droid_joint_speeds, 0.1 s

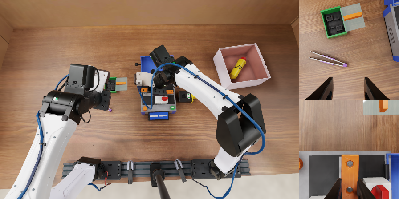R joints 32 112 85 -47 -21 -55, 332 25 99, 3 43 -90, 100 -1 3, 18. L joints -11 69 62 -59 1 3, 269 199 192, 40 -9 -91, -22 -98 0, 35. Camera 63 31 787, 31 -1 -95, -1 -100 0

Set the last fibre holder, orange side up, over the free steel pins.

[-0.01, -0.01, -0.03, 0.02, -0.02, 0.00, 0.88, 0.00, 0.00, 0.00, 0.00, 0.00, 0.00, 0.63]
